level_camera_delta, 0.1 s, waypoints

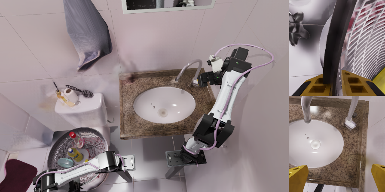R 317 631 499, -11 85 51, 98 0 20, 87. L -498 1285 82, -22 96 17, -14 -21 97, 8. Camera 930, -1 84 54, 100 1 0

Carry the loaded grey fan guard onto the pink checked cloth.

R499500501499500501501 L530540520512499498492
